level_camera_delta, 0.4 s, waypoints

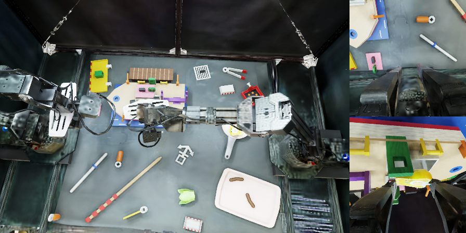R -112 788 347, -20 84 51, -98 -12 -18, 47. L -282 663 233, 16 99 -1, -5 0 -100, 23. Camera 899, 0 94 35, 100 0 0

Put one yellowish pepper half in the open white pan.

R498492501501500503489 L500500500500500500501
